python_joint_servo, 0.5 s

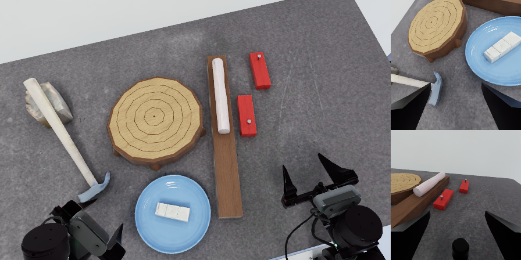R joints -1 1 1 -12 -1 -4, 235 -302 122, 98 0 -21, 1 -100 7, 90. L joints -23 54 36 -27 8 41, 253 171 123, 57 -40 -72, -80 -48 -36, 80. Camera 135 -6 752, 38 -11 -92, -29 -96 -1
right.servo_j([-0.019, 0.019, 0.020, -0.207, -0.009, -0.076])
right.gripper.move(0.090)
left.servo_j([-0.393, 0.947, 0.620, -0.471, 0.146, 0.716])
left.gripper.move(0.080)

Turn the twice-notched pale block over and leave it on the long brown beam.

left.servo_j([-0.625, 1.415, 1.053, -0.840, 0.057, 1.018])
left.gripper.move(0.068)
